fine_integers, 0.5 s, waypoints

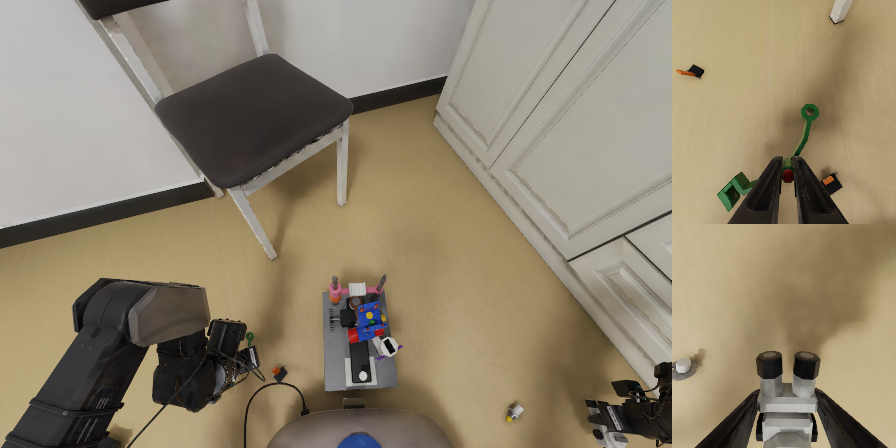R 127 -578 86, -13 2 -99, -10 -99 -1, 46. L 263 282 105, 20 8 -98, 32 -95 -1, 10. Camera 230 40 823, 51 0 -86, -1 -100 0
12748,-57769,8600,-31128,1575,2096,4597,26310,28189,10464,-30371,-4987,-3294,1046

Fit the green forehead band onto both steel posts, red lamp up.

28691,-46958,14611,-27598,5699,-2524,2844,34420,18889,25730,-31319,2294,-2134,0
